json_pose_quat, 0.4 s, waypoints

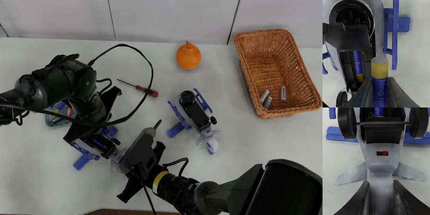R 233 109 62, 41 72 -56, 87 -50 0, 16. L 291 167 137, 1 -5 -100, 83 -55 4, 13. Camera 16 0 761, 48 4 -88, 7 -100 0
{"right": {"position": [0.233, 0.109, 0.062], "rotation": [0.233, -0.766, -0.442, -0.405], "gripper": 0.016}, "left": {"position": [0.291, 0.167, 0.137], "rotation": [0.026, 0.880, 0.474, -0.006], "gripper": 0.013}}

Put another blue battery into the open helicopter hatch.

{"right": {"rotation": [0.234, -0.766, -0.441, -0.405], "gripper": 0.000}, "left": {"position": [0.267, 0.183, 0.132], "rotation": [-0.010, 0.865, 0.501, -0.005], "gripper": 0.006}}
